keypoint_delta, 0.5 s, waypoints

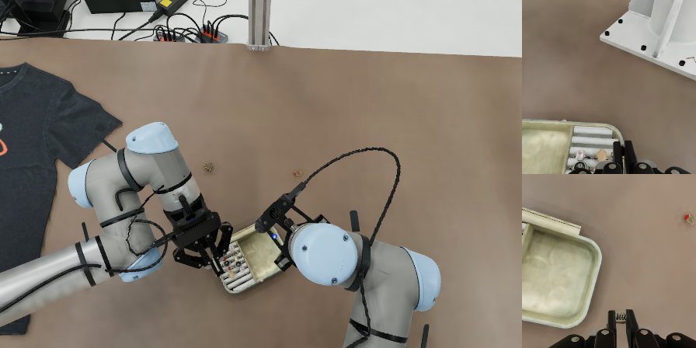R 100 745 175, 3 95 30, 71 -23 67, 13. L -70 756 115, 36 70 -61, -86 -1 -51, 7. Camera 844, 2 92 40, 100 -3 0

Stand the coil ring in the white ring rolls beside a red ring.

R516517446465478550451486529 L514508499502499503491499495
